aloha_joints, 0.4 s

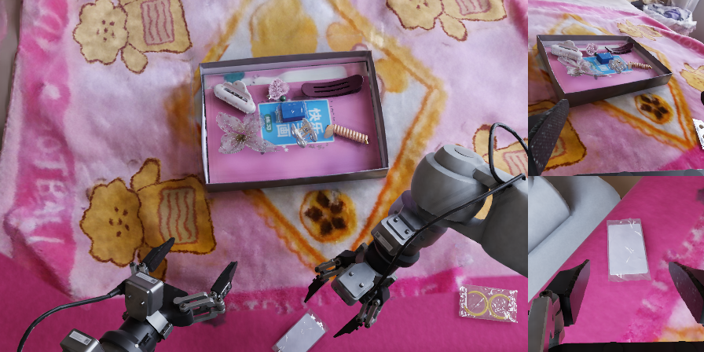R joints -22 51 -45 92 3 2 -71, 235 -1 62, -44 48 -76, 74 67 0, 68. L joints 115 -39 -21 -120 -46 -17 2, 307 173 171, 81 -47 -34, -37 -87 32, 100. Camera 99 85 1055, 34 1 -94, 3 -100 0
[1.999, -0.679, -0.372, -2.098, -0.803, -0.288, 0.037, 1.00, -0.389, 0.892, -0.780, 1.608, 0.052, 0.031, -1.238, 0.67]

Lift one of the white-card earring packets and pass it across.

[1.999, -0.679, -0.372, -2.098, -0.803, -0.288, 0.037, 1.00, -0.401, 0.951, -0.818, 1.561, 0.011, 0.056, -1.220, 0.66]
